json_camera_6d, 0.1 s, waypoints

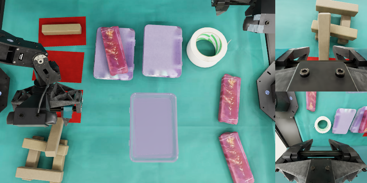R 229 -188 544, -2 21 98, -100 0 -2, 65. L -214 82 591, -6 76 65, -100 0 -9, 46. Camera 680, 3 -21 -98
{"right": {"position": [0.229, -0.188, 0.544], "rotation": [0.002, 0.978, -0.210, -1.000, -0.003, -0.022], "gripper": 0.065}, "left": {"position": [-0.214, 0.082, 0.591], "rotation": [0.069, 0.655, -0.753, -0.996, -0.001, -0.092], "gripper": 0.046}}

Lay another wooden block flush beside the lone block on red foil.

{"right": {"position": [0.229, -0.188, 0.543], "rotation": [0.001, 0.977, -0.212, -1.000, -0.003, -0.022], "gripper": 0.065}, "left": {"position": [-0.216, 0.084, 0.591], "rotation": [0.075, 0.649, -0.757, -0.995, -0.007, -0.104], "gripper": 0.047}}
